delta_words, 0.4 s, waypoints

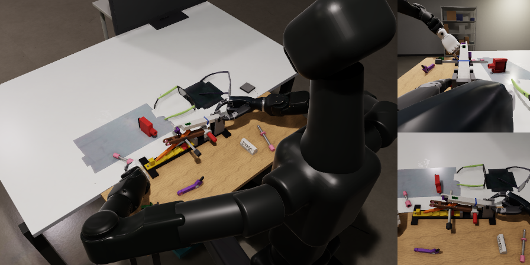R 78 972 976, -81 -1 -59, -59 0 81, 36, tips -31 81 170, -32 138 177, -33 99 117, -52 101 114, -69 103 109. L -228 1035 700, -60 80 10, 48 26 84, 44, tips -8 81 174, -7 142 186, 6 98 122, 25 101 123, 44 103 122. Camera 1054, 0 74 68, 100 0 0

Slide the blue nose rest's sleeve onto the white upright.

R right 0 tipaway 0 close 36t500500500i500500500m500500500 L right 1 down 5 away 3 tipaway 0 open 6t500500500i500500500
